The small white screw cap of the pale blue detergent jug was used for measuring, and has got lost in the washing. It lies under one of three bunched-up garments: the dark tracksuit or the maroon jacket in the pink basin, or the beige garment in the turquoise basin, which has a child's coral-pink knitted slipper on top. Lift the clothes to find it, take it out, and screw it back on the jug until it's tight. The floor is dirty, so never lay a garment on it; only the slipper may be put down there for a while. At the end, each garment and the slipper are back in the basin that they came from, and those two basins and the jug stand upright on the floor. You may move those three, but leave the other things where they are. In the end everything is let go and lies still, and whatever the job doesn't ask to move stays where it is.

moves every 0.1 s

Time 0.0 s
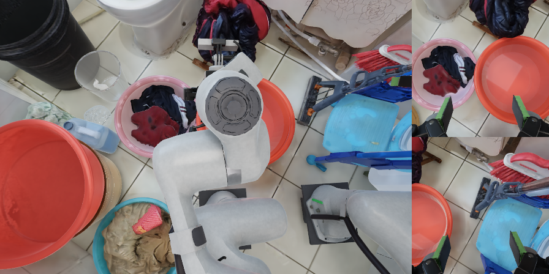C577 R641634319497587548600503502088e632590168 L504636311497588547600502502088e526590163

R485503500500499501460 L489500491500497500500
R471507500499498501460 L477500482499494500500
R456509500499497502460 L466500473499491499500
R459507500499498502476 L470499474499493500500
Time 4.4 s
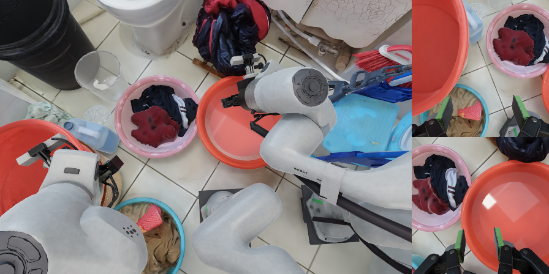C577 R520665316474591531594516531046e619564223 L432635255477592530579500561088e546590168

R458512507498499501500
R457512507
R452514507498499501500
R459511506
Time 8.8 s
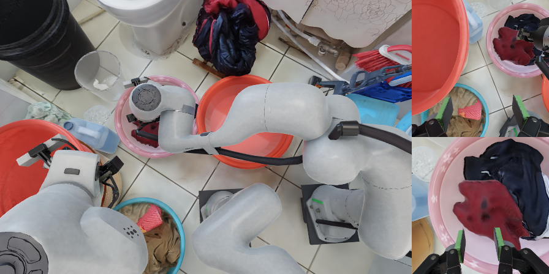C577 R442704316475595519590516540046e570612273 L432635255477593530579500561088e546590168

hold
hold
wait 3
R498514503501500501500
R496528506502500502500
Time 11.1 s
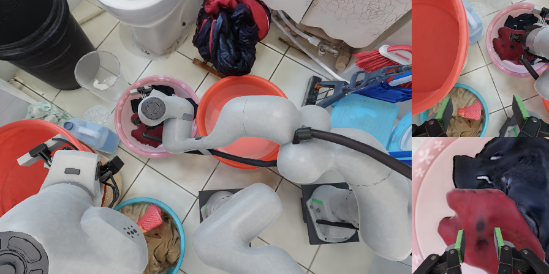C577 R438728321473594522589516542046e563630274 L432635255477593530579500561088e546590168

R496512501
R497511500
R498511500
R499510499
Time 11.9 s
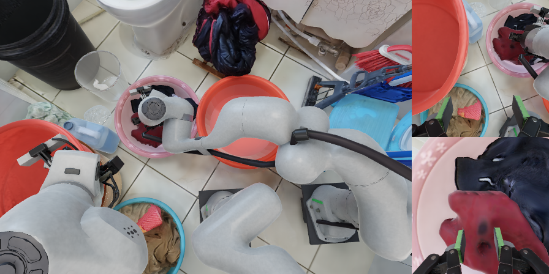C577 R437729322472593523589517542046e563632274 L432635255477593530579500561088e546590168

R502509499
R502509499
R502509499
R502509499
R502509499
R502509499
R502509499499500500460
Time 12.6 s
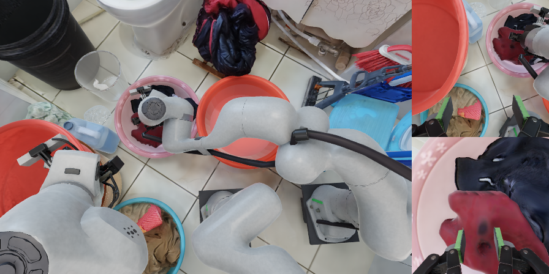C577 R437729322472593523589517542045e563632274 L432635255477593530579500561088e546590168

R502509499499500500460
R502509498499500500460
R500508495499500500473
R498507492498500501488
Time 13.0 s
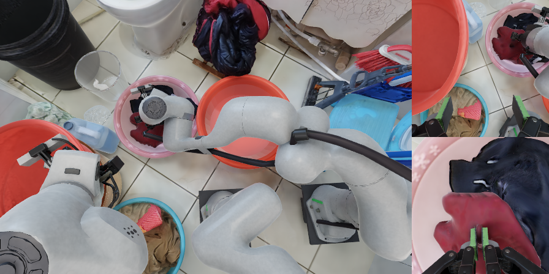C577 R438730323472593524589516542010e563632274 L432635255477593530579500561088e546590168

R498507492498500501491
R498507492498500501491
R498507492498500501491
R498507492
R498507492
R498507492
R498507492
R498506492
R498506492
R498506492
R498507492
R498507492
R498506492
R498506492
R498507492
R498507492
R498506492
R498506492
R498507492
R498507492
R497492489
R496478487
R495463485
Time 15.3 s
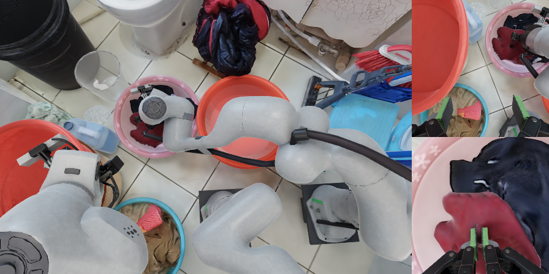C577 R438729323472593524589516542010e563631274 L432635255477593530579499561088e546590168

R495449483
R495434482
R496423480
R498415482
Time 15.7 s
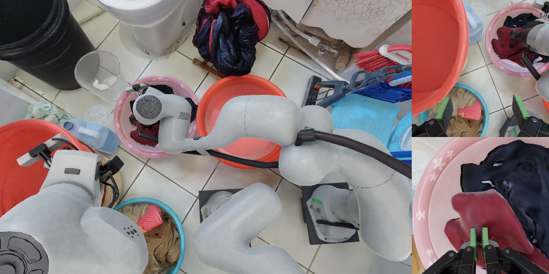C577 R435720320472593523589516542010e563627272 L432635255477593530579499561088e546590168

R501426487
R504422491
R506419493
R507414494
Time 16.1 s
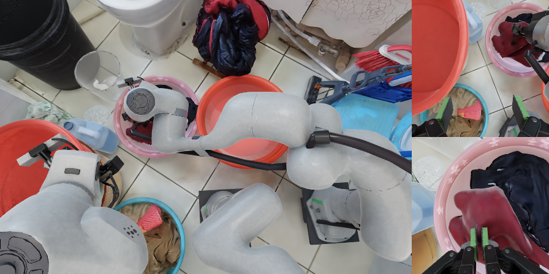C577 R434705319472593523589516542010e564620271 L432635255477593530579499561088e546590168

R507427494
R513428497
R518430501
R529437507
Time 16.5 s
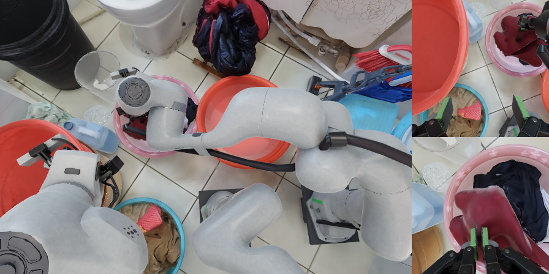C577 R435691320472593524589516542010e567613270 L432635255477593530579499561088e546590168

R540441511
R540450509
R546455508
R548459507
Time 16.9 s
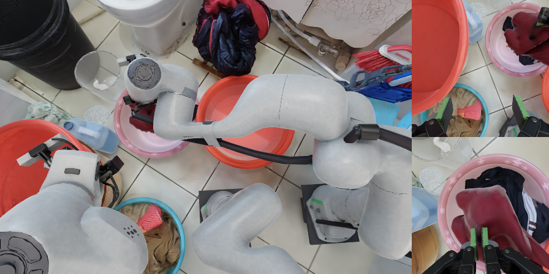C577 R444684326473594523590516541010e573605272 L432635255477593530579499561088e546590168

R545462505
R548462508
R548461508
R547462508
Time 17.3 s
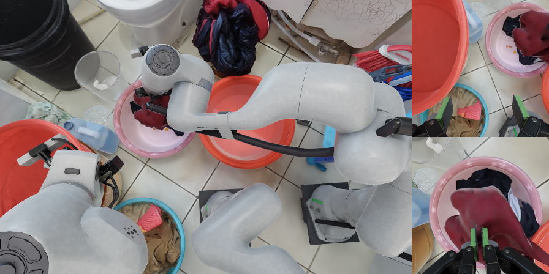C577 R454681331473594522590516542010e580597273 L432635255477593530579499561088e546590168

R538465503
R534466501
R528467497
R524467496
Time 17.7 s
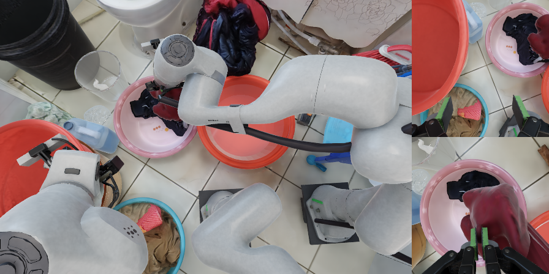C577 R462679336474594522590515542010e586593273 L432635255477593530579499561088e546590168

R522467495
R519468494
R518468495
R519469496
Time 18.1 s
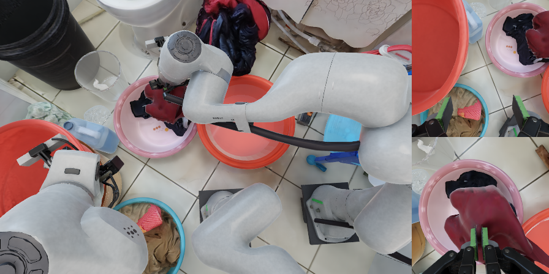C577 R465678336473594522589516542010e588591273 L432635255477593530579499561088e546590168

R520469497
R520469497
R517469496
R513470493
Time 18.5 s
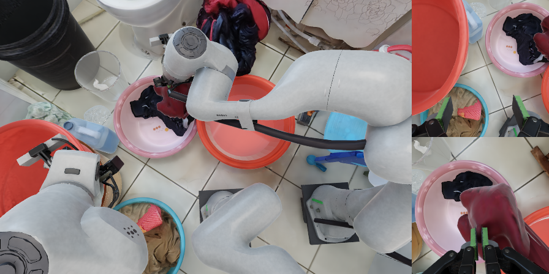C577 R468677338474594522590515542010e590589273 L432635255477593530579499561088e546590168

R509471491
R507472490
R507472491
R508472492
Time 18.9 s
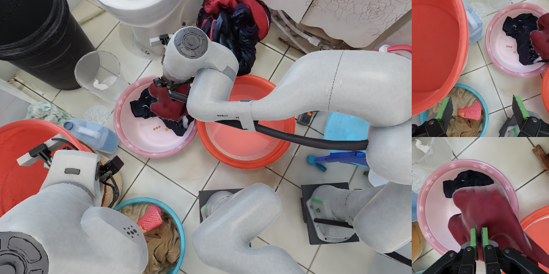C577 R468677337473594521589516542010e590589273 L432635255477593530579499561088e546590168

R510472495
R509475497
R505480499
R501486499
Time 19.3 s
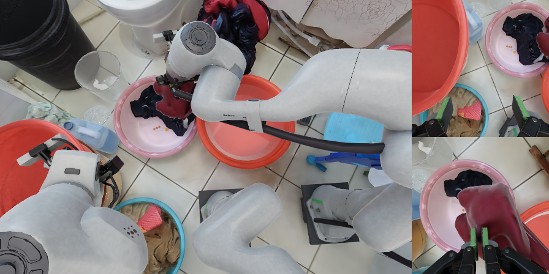C577 R471672336472594521589517541010e593585270 L432635255477593530579499561088e546590168

R497494499
R496500500
R496504502
R496504503
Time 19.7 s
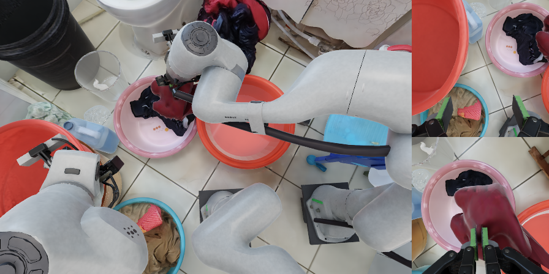C577 R471669335472593522589517542010e594583269 L432635255477593530579499561088e546590168

R496503503
R496502504
R496502504
R496501504
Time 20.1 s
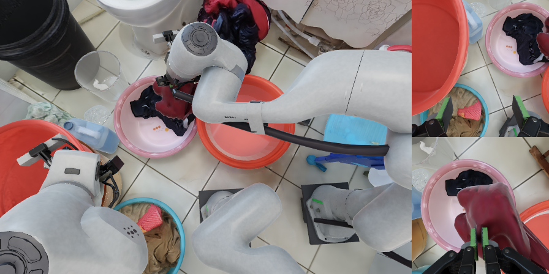C577 R471670335472593522589517542010e594584269 L432635255477593530579499561088e546590168

R496500503
R497498503
R497498502
R498498501
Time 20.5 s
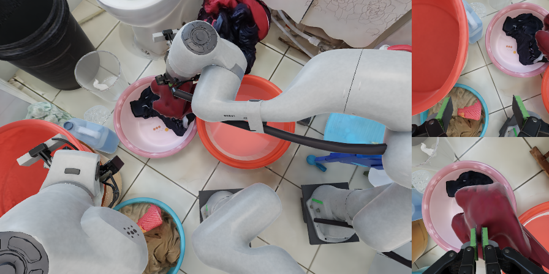C577 R471670336471593522589518541010e594584270 L432635255477593530579499561088e546590168

hold
hold
R500501498
hold
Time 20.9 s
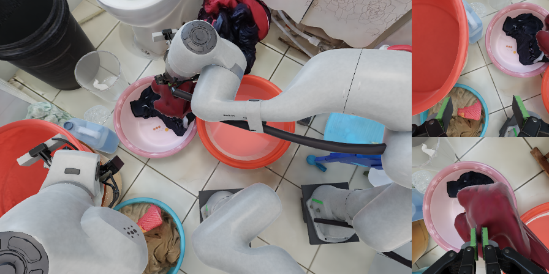C577 R470670336471593522589518541010e594584270 L432635255477593530579499561088e546590168

hold
hold
R502500501
R502500502
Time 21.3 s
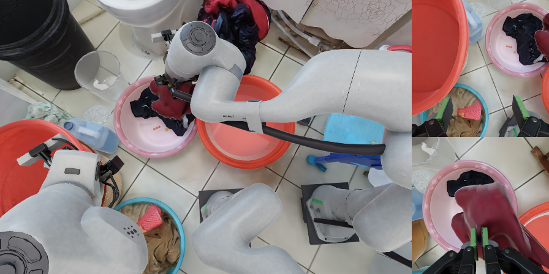C577 R470670335471593522589518542010e593584270 L432635255477593530579499561088e546590168

R502499501
hold
hold
hold
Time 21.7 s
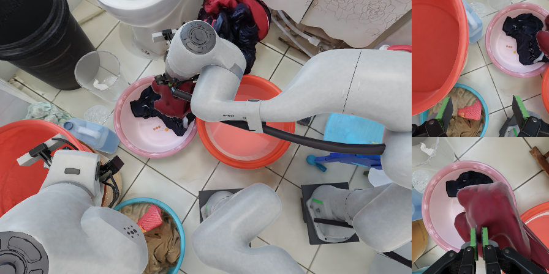C577 R470670336472593522589518541010e593584270 L432635255477593530579499561088e546590168

hold
hold
hold
hold
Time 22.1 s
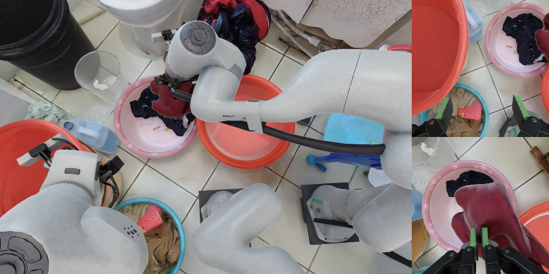C577 R470670336471593522589518542010e593584270 L432635255477593530579499561088e546590168

hold
hold
hold
hold
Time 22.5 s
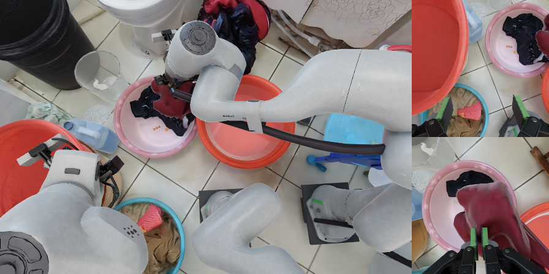C577 R470670336471593522589518542010e593584270 L432635255477593530579499561088e546590168

hold
hold
hold
hold
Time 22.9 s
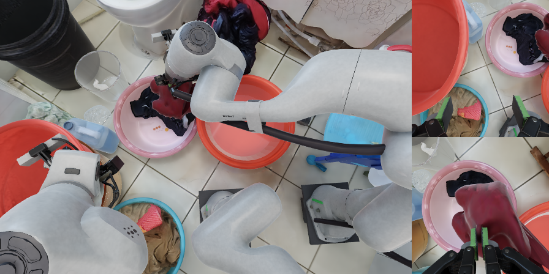C577 R470670336471593522589518542010e593584270 L432635255477593530579499561088e546590168

hold
hold
hold
hold
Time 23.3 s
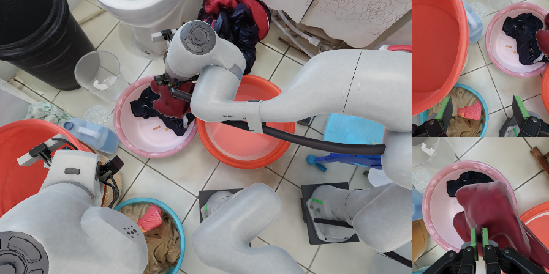C577 R470670336471593522589518542010e593584270 L432635255477593530579499561088e546590168

hold
hold
hold
hold
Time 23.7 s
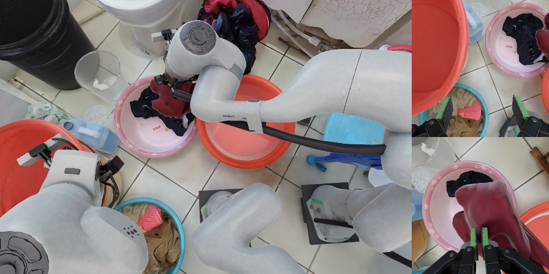C577 R470670336471593522589518542010e593584270 L432635255477593530579499561088e546590168

hold
hold
hold
hold
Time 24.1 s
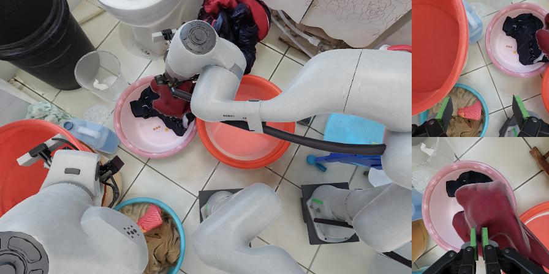C577 R470670336472593522589517541010e593584270 L432635255477593530579499561087e546590168

hold
hold
hold
hold
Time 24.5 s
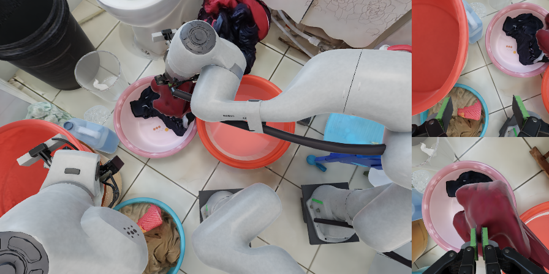C577 R471670336472593522589517541010e593584270 L432635255477593530579499561087e546590168

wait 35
R487501492
R474501484
R472501483
R462502479
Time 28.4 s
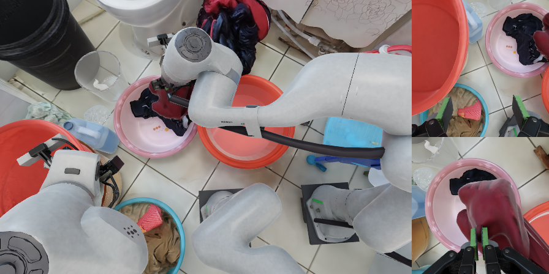C577 R467670331471593522589517543010e592585269 L432635255477593530579499561088e546590168

R457503480
R462503487
R459504487
R457505486
